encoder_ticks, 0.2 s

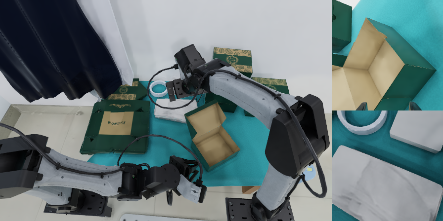R joints 36 104 88 -42 4 14, 384 -49 162, 47 24 -85, 37 -93 -7, 98. L joints -83 90 37 22 -22 48, 108 -94 112, 46 -75 -48, -64 11 -76, 30. Camera -84 -34 738, 54 6 -84, 6 -100 -4
2456,3236,3045,1575,2096,2206,98,1099,3074,2471,2295,1800,2595,30

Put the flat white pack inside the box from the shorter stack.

2458,3342,3103,1607,2182,2299,98,1099,3077,2469,2297,1800,2596,30
